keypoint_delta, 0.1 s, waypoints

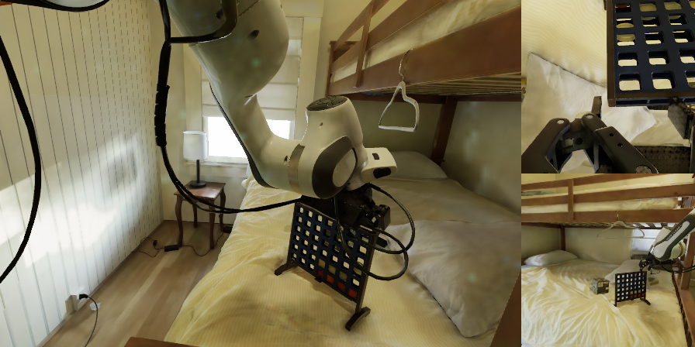R 268 288 558, 46 83 32, -59 1 81, 65. Camera 640, 1 28 96, 100 -4 0

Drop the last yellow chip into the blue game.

R489480490514500483488500519
